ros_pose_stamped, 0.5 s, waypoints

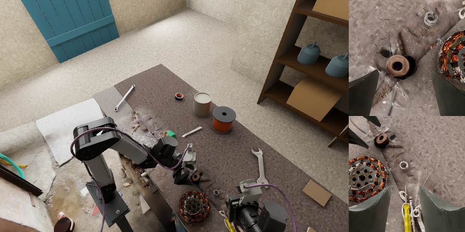R 325 -66 139, 44 80 -41, 88 -48 0, 41. L 327 134 34, 57 -69 -45, -75 -66 5, 76. Camera -4 -133 845, 45 53 -72, 76 -65 0
right_pose: {position: {x: 0.3255, y: -0.0664, z: 0.1393}, orientation: {x: -0.724, y: -0.428, z: -0.465, w: 0.277}}
right_gripper: {position: 0.0413}
left_pose: {position: {x: 0.3267, y: 0.1345, z: 0.0336}, orientation: {x: 0.780, y: -0.339, z: 0.469, w: 0.238}}
left_gripper: {position: 0.0760}

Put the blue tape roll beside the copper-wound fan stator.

right_pose: {position: {x: 0.3253, y: -0.0664, z: 0.1399}, orientation: {x: -0.724, y: -0.428, z: -0.464, w: 0.278}}
right_gripper: {position: 0.0421}
left_pose: {position: {x: 0.3800, y: 0.1952, z: 0.1118}, orientation: {x: 0.787, y: -0.282, z: 0.515, w: 0.187}}
left_gripper: {position: 0.0762}
